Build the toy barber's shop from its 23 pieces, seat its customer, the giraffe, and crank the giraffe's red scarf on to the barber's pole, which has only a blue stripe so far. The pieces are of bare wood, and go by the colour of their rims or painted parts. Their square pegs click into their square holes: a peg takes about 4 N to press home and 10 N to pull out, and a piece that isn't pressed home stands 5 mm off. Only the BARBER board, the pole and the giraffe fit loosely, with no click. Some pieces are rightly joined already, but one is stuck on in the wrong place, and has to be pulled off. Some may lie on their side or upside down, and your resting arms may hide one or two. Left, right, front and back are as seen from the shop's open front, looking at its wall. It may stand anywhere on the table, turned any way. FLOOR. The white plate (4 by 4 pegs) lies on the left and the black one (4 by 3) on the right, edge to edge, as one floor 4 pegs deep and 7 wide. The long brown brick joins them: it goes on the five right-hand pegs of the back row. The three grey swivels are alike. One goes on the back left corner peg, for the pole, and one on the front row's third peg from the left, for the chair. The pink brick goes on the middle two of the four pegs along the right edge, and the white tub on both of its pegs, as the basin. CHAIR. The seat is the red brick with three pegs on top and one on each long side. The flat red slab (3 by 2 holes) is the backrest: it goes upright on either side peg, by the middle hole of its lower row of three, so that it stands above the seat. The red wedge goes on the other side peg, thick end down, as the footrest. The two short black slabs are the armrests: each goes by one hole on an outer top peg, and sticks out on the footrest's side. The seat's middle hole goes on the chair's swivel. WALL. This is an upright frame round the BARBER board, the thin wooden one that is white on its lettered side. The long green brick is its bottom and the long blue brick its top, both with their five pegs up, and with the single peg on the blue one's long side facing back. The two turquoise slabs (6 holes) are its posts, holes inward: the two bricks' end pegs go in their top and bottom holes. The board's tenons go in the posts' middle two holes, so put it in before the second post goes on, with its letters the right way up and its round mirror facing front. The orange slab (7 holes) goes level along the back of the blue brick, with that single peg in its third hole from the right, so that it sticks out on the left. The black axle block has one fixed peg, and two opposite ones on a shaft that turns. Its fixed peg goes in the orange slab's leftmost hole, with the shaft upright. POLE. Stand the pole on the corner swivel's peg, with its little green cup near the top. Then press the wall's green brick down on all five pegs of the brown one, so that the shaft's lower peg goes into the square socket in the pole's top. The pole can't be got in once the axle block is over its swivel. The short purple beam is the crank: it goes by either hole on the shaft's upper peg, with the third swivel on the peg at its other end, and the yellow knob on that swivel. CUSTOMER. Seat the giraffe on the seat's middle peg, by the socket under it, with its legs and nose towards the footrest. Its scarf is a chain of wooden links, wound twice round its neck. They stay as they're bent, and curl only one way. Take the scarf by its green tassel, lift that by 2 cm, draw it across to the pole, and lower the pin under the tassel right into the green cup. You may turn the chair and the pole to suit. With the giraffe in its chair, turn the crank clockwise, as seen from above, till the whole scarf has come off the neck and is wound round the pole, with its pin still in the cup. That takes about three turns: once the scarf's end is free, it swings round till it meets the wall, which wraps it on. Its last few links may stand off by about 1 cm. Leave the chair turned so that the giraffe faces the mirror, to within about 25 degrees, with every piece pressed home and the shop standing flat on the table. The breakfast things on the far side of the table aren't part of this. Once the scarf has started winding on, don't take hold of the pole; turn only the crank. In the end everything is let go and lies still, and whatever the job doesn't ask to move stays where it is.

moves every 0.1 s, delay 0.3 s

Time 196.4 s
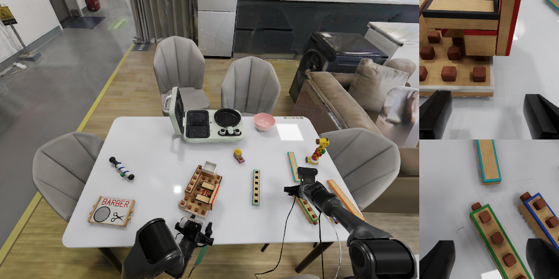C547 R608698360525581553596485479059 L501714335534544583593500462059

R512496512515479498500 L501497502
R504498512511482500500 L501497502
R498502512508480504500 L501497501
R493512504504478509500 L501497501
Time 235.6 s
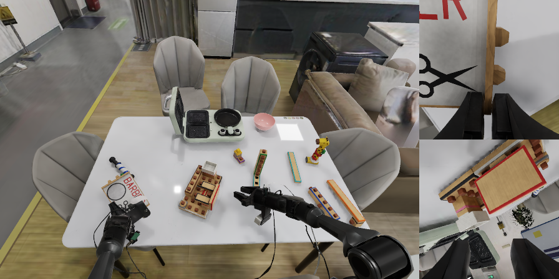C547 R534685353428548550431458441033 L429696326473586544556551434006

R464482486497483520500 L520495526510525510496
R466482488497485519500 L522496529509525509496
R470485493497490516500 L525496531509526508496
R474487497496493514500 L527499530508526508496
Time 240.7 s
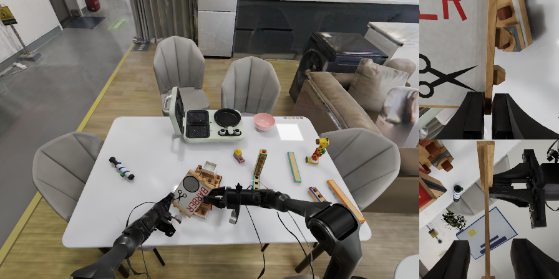C547 R502681346404522516474439425033 L469695346528559576447575461006

R496499502
R498498502
R500498502502500500467
R500498502502500500467
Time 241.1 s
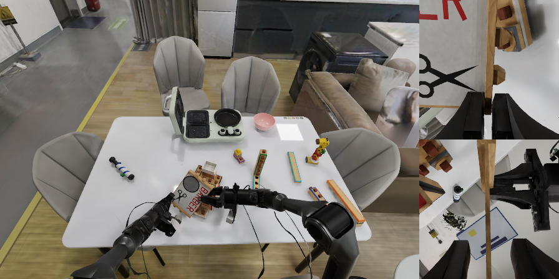C547 R500682346404522516474439425033 L469695346528559576447575461006

R500498501502500500482
R500497500
R500497500
R501497501
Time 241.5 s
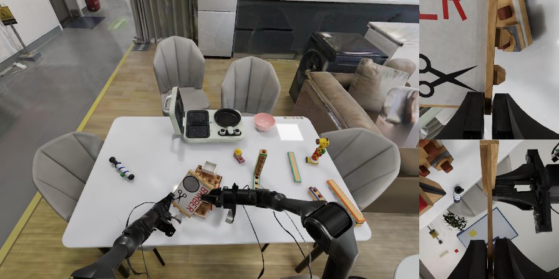C547 R500682347404523516473439425004 L469695346528559576447575461006

R500497500
R500497500
R500497500
R500497500
R500498500
R500498500
R500498500
R500498500
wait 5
L500500499500500500514
L500500499500500500513
L500500499500500500508
hold
R504497502499504498497 L499498496
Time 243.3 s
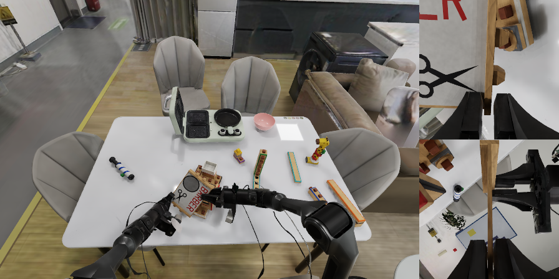C547 R500682347404522516474441424004 L469695346528559576447575461013

R508492505500507495497 L498495492
R515485509502513491497 L496493488
R521482511502517489497 L493494484
R527480512503519489497 L490497483498500503500
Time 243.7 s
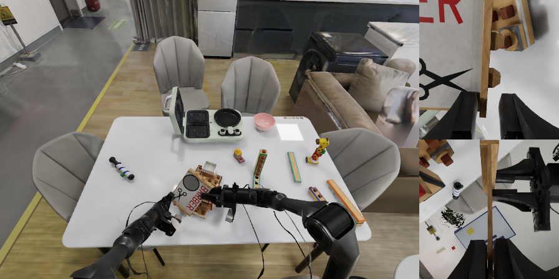C547 R500679348404523519471444422004 L469693346529558577449577462017

R530480512502520489497 L488497484497499503500
R523491509500515492497 L489501489497498503500
R526492508500516493497 L489503491497498503500
R530491508501518492497 L489503493498497503500
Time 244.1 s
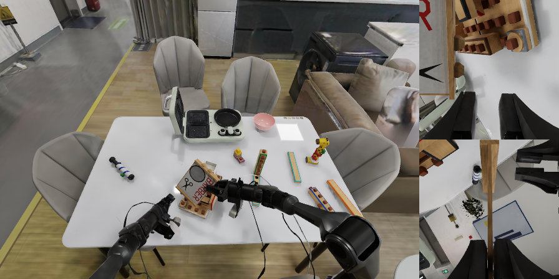C547 R506670351411529535455452425004 L469690342531556577448578464017

R527493508501516493497 L490503494498497503500
R530491509501517494497 L490504496498497503500
R534491507500518494497 L490506498498497503500
R533493507500517494497 L490506500499497503500
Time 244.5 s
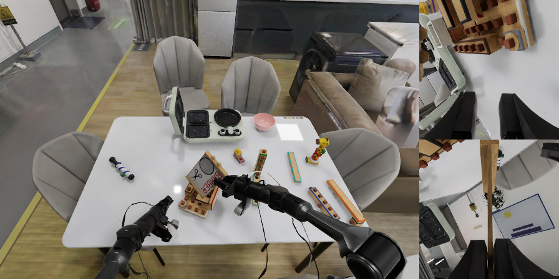C547 R514662353419531550441458431004 L469688339531557576448577463017

R537497509499520494497 L490506500499497503500
R541501510498522492497 L490506500499496504500
R542515514495524490497 L492505500499496503500
R541527517492524488497 L493504501499497502500
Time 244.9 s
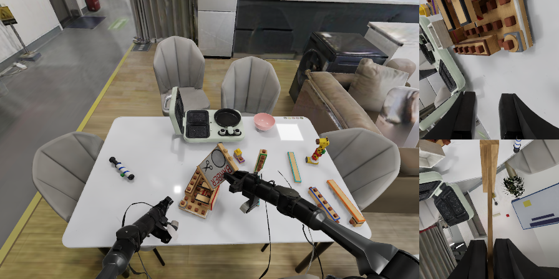C547 R522654354428530563431460440004 L469688338532558575448577463017

R538541519490523485497 L497502500
R537549519488522483497
R528543515490516485497
R528545513491515484497
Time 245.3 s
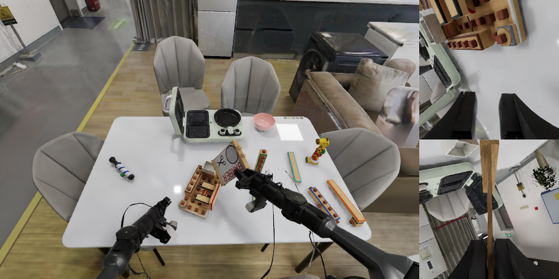C547 R533653356445534576418462458004 L467689338528559576447575461017

R530547512491517483497
R526540510492514485497
R531540510493516483497
R536541509493517480497
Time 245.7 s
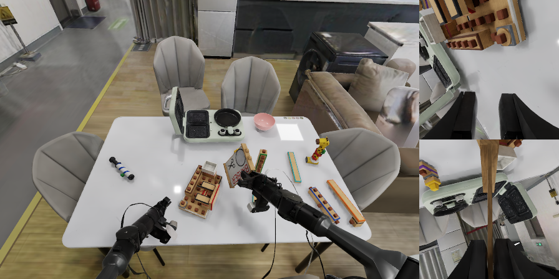C547 R540662360461546580409466475004 L466689338528559576447575461017

R541542507492520478497
R542539506493519478497
R539531505495516479497
R535526505497514481497
